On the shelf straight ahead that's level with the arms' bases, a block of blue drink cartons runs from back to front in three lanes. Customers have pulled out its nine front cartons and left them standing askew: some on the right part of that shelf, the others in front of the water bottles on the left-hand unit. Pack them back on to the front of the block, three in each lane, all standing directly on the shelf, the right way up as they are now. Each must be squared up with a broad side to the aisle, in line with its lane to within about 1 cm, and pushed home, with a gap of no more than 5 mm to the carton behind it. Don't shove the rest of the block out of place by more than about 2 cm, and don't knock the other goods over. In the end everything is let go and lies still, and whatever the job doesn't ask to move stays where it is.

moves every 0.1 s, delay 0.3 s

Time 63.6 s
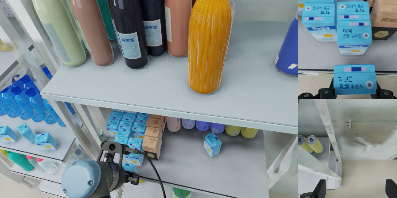C549 R606588304513587547597499474088 L459675321510591539597500475049

L502501505
L503502511
L504503516
L503502516500501500490
L503502514
L503501511
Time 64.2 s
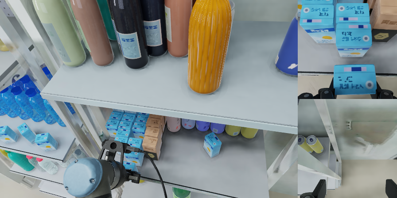C549 R606588304513587547597499474088 L460676324510592539597500475049

L503500510
L503499510
L502499511
L502500510
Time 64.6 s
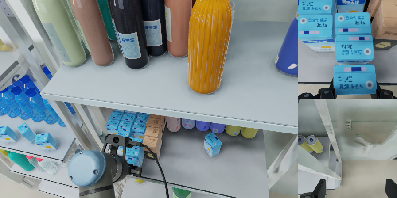C549 R606588304513587547597499474088 L461677328511592539597499474049

L502499509
L502499507
L502499507
L501500507
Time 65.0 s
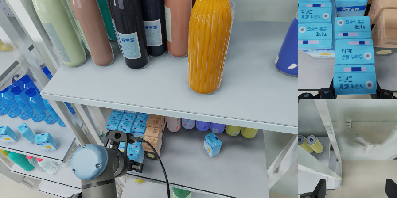C549 R606588304513587547597499474088 L462677331511592539597499474049

L502499506
L501499505
L501499505
L501500505
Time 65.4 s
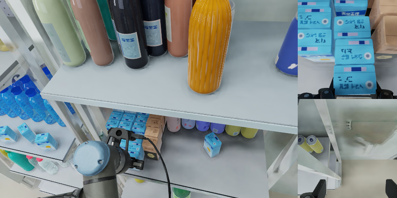C549 R606588304513587547597499474088 L462677333511592539597499474049

L501499505
L501499504
L501499504
L501499503
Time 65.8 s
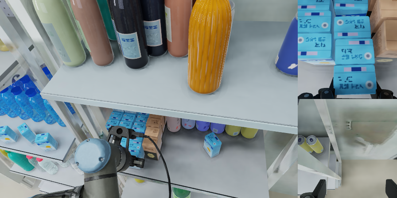C549 R606588304513587547597499474088 L463677335511592539597499474049

L501499504
L501499504
L501499504
L501499503
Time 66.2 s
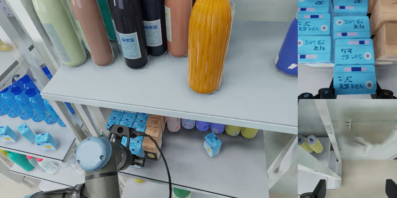C549 R606588304513587547597499474088 L463677335511592539597499474049

L500500503
L501500503
L501500504
L501500503
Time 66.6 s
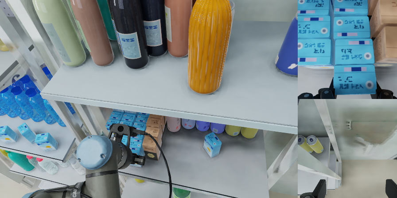C549 R606588304513587547597499474088 L463677336511592539597499474049

L500500502
hold
hold
hold
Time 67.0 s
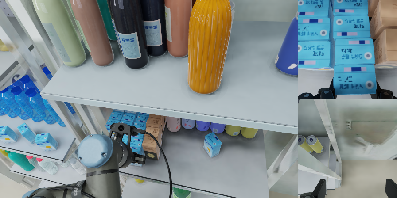C549 R606588304513587547597499474088 L463677337511592539597499474049

L500500501500500500527
L500499501500500500527
L500499501500500500527
L500499500500500500518
L498491493500500500505
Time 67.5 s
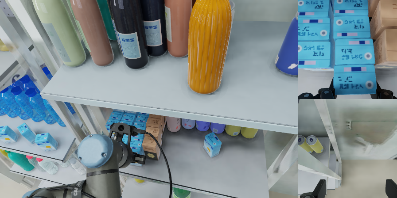C549 R606588304513587547597499474088 L463677337511592539597499474053

L496482486
L494469478
L493465474
L495474483
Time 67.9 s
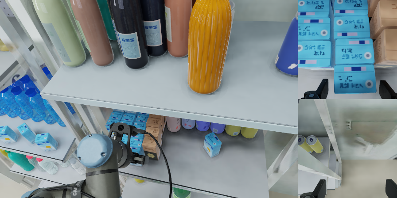C549 R606588304513587547597499474088 L463674335511592539597499474076

L498488493
hold
hold
hold
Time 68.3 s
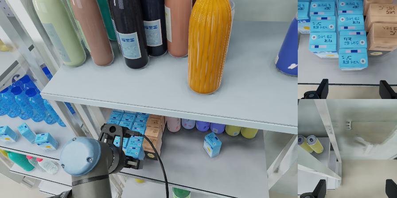C549 R606588304513587547597499474088 L461665329511592539597500474076

L510501500500505500500
L535504497501518500500
L568509491501534500500
L593514479501546499500
L600517467501550499500
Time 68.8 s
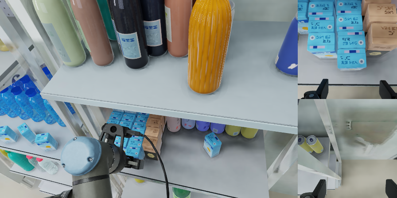C549 R606588304513587547597499474088 L465666329513591538595500468076

L588517460501545498500
L560513468501531499500
L528507483501514499500
L507502496501504500500
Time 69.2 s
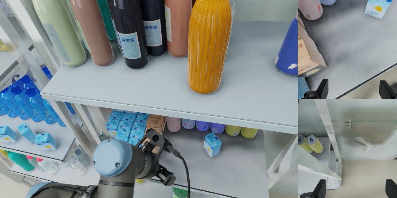C549 R606588304513587547597499474088 L498671319534591526561500421076

hold
hold
hold
hold
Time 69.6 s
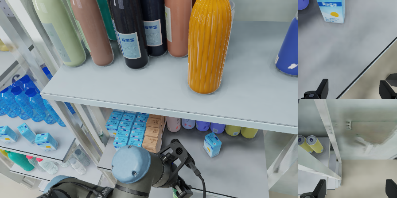C549 R606588304513587547597499474088 L505673315537590522550500414076

L504499507
L515497524500504500500
L529498546500507500500
L538503559500510500500
L538509557500510499500
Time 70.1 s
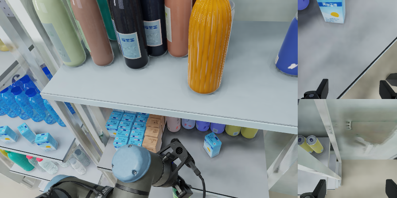C549 R606588304513587547597499474088 L507672318537590522550500413076

L528510540500508499500
L514507519500504500500
L504503504
hold
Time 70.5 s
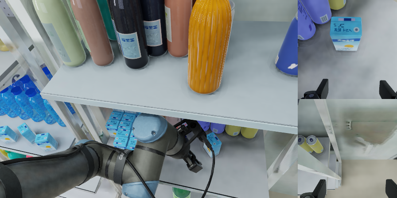C549 R606588304513587547597499474088 L519674337540590517539500408076

hold
hold
L514502507
L541507519500499500500
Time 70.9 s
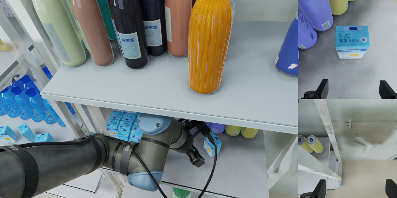C549 R606588304513587547597499474088 L520675339540590517538500408076

L554510523
L537508514
L512503503
hold
hold
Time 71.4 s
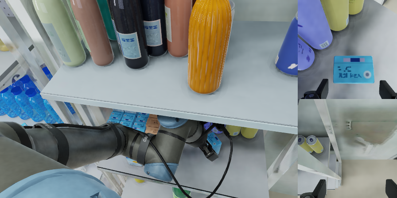C549 R606588304513587547597499474088 L533677344540590517539500408076

hold
L500500500500499500460
L500499500500499500460
L500499500500500500460
L500500500500500500460
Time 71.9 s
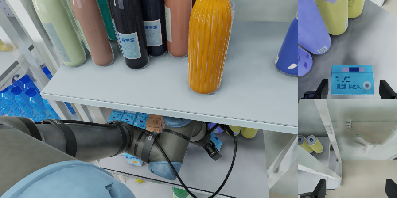C549 R606588304513587547597499474088 L534678345540590517539500408075

L500500500500500500460
L500500500499500500460
L500497500500500500460
L500494500
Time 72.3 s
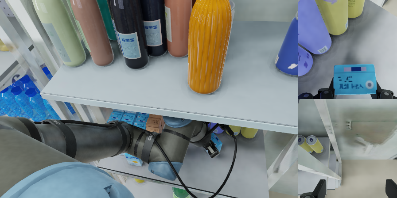C549 R606588304513587547597499474088 L534677345540590518540500408050

L500495500
L500498500
hold
hold
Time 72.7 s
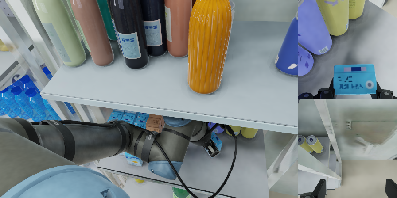C549 R606588304513587547597499474088 L534676345540590517540500408050

L494497492
L480492469499497500490
L461489439499494500490
L447492417499492500490
L443500411500492501490
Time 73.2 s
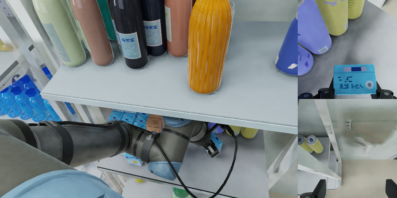C549 R606588304513587547597499474088 L533676343540590517540500408050

L449508421500493501490
L465510445500494501490
L484506474
L496501494
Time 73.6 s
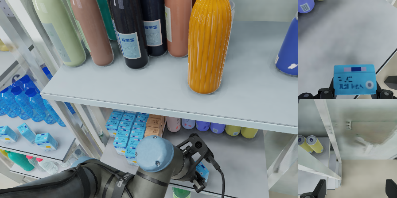C549 R606588304513587547597499474088 L513674311537591521549500413050

hold
hold
hold
L497499503
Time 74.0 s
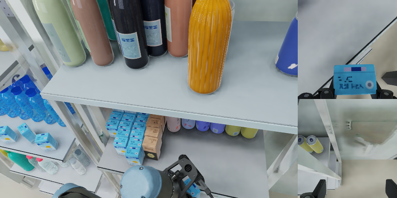C549 R606588304513587547597499474088 L509676304536591521552500414050

L489498509500497500490
L477496518500494500490
L464495524500490500490
L453493528500488501490
L445493528499485501490
L440494526499484501490
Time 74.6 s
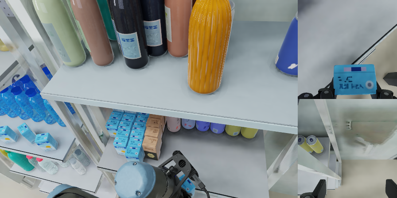C549 R606588304513587547597499474088 L504675308535591523556500417050

L438496522499483500490
L438497517500482500490
L441499513500482500490
L447501508500484500490
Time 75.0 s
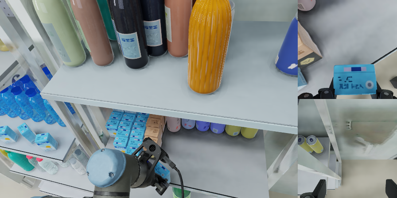C549 R606588304513587547597499474088 L481672319528591529572500430050

L454502505500486500490
L462502502500488500490
L472502501500490500490
L483502500500494500490
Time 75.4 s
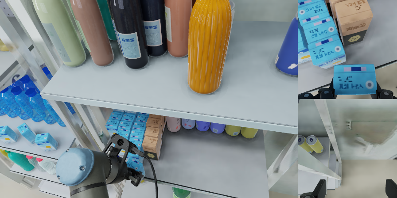C549 R606588304513587547597499474088 L461672323522591534584500446050

L493502499
L498501499
hold
hold
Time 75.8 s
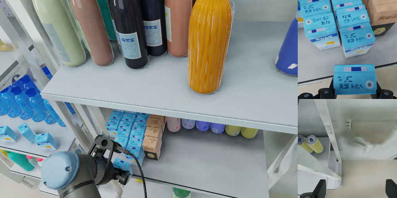C549 R606588304513587547597499474088 L454673323518591536589500455050

hold
L497499505500499499490
L487498517500495499490
L474497532501491499490
L463499543502487499490
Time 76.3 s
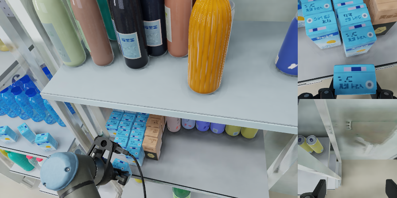C549 R606588304513587547597499474088 L454673323518591536589500455050

L459503545502486499490
L462507540502487499490
L473507527501491500490
L487504513500496500490
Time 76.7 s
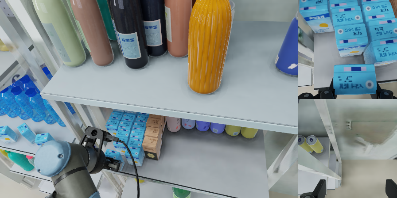C549 R606588304513587547597499474088 L442672336514590540594500467050

L496501504
L500500500
hold
hold
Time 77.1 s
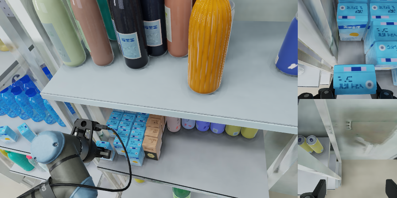C549 R606588304513587547597499474088 L435674343511590542597500475049

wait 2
L500501501
L501502501
L501503502
L501503502
L500503502
L500503501
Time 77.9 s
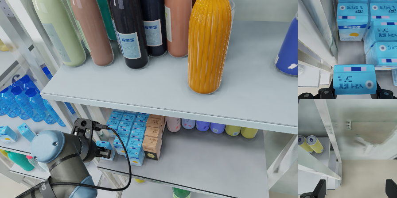C549 R606588304513587547597499474088 L435674343512590542597499474049

L500503501
L501503501
L501502501
L501502501
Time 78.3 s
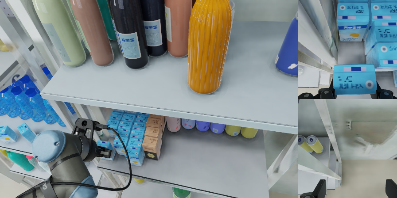C549 R606588304513587547597499474088 L435675344512590542597499474049

L500502502
L501503502
L501503502
L500502501501501500490
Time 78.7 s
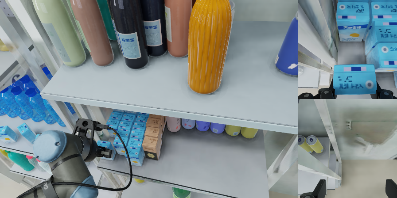C549 R606588304513587547597499474088 L435676344512590542597499474049

hold
hold
hold
hold
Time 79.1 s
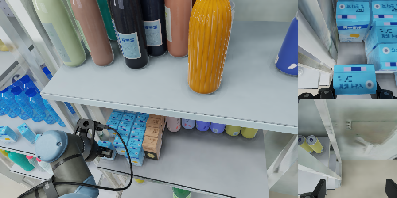C549 R606588304513587547597499474088 L436677345512590542596499474049

L501500501500500500527
L501500501500500500527
L500500500500500500527
L499499500500500501518
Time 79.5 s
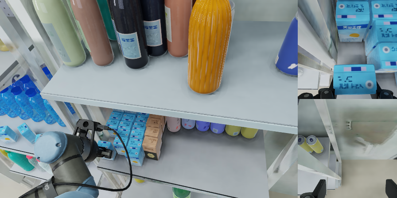C549 R606588304513587547597499474088 L436677345512590542596500474049

L497490493500500500505
L497482486
L493469478
L493464475
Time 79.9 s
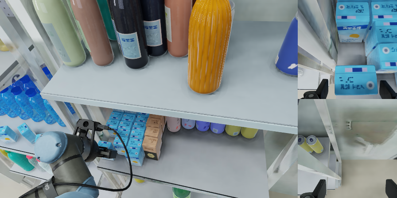C549 R606588304513587547597499474088 L436677344512590542596500474076

L494474483
L497488493
hold
hold
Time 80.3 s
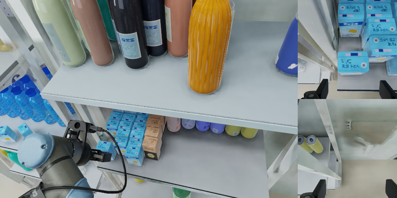C549 R606588304513587547597499474088 L434667337512590542596499474076

hold
hold
L493499503499499500500
L473496511499495501500
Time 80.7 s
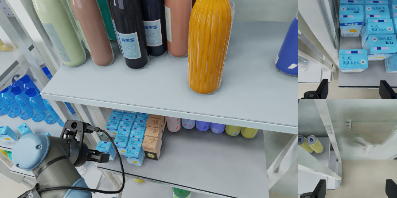C549 R606588304513587547597499474088 L433665336512590542596500474076

L444493520499489501500
L415493525499484501500
L396497523498481500500
L387502517498481500500
L392507508498482500500
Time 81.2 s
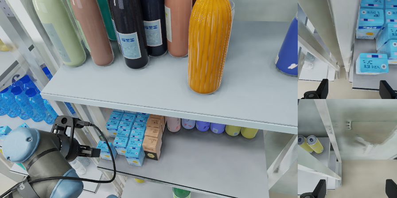C549 R606588304513587547597499474088 L421664340508590542598500482076

L409510500498485500500
L440509497499490500500
L472505497500495500500
L493501499
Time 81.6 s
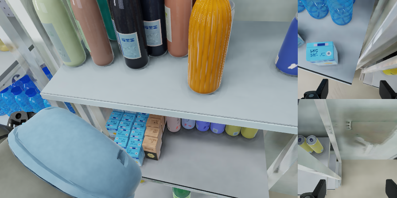C549 R606588304513587547597499474088 L379665345497591541600500507076

hold
hold
hold
L499506508
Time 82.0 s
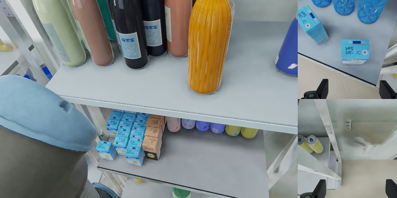C549 R606588304513587547597499474088 L372666345496591541599500511076

L498521526499502500500
L500536542
L502536540500503500500
L503520521
L501506506
hold
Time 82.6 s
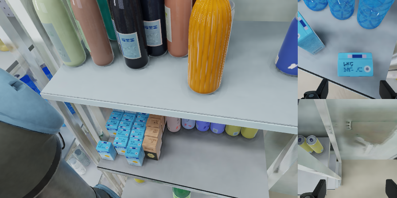C549 R606588304513587547597499474088 L371676356496592540600500509076

hold
hold
L500500500499500500460
L500500500499500500460
L500500500500500500460
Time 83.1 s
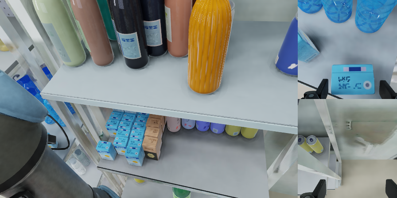C549 R606588304513587547597499474088 L372677357497591541600500508076

L500500500500500500460
L500500500500500500460
L500500500500500500460
L497493491500500500460
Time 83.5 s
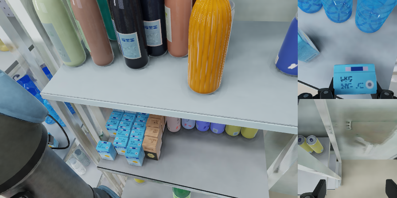C549 R606588304513587547597499474088 L372677357497591540600500508050

L495486481
L491476468
L490472463
L488468459
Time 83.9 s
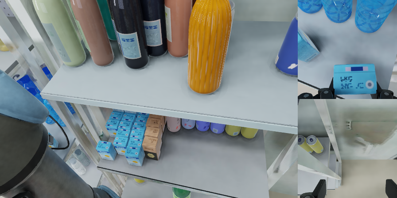C549 R606588304513587547597499474088 L371675355497592540600500508050

L489468459
L493480474
L497491489
hold
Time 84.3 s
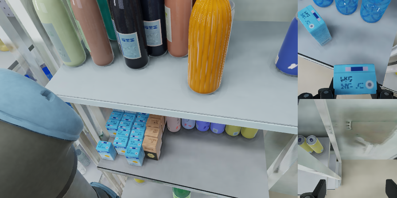C549 R606588304513587547597499474088 L368666343497592540600500508050

hold
hold
L515501503500502500490
L556506508500507500490
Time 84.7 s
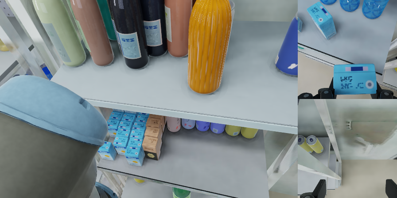C549 R606588304513587547597499474088 L367662338497592540600500508050

L609514508500515500490
L644523498500520500490
L648529482500522500490
L625531471500519500490
L583524473500514500490
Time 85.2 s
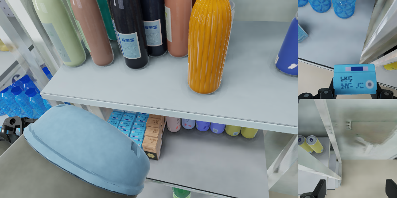C549 R606588304513587547597499474088 L391665340502591540600500497050

L537513485500506500490
L509504496
hold
hold
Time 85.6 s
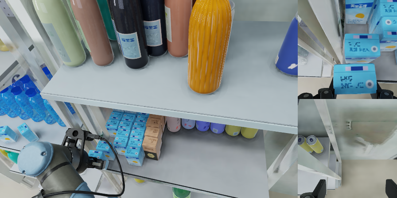C549 R606588304513587547597499474088 L433675332511591539597500475050

hold
hold
L501503504500501500490
L502505508
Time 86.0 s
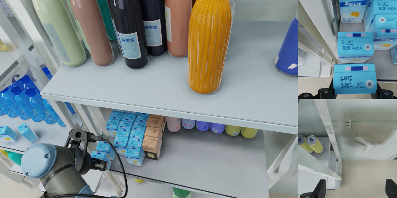C549 R606588304513587547597499474088 L432675332510591539597500475050

L503505509
L502502509
L502500509
L502500510
L502499509
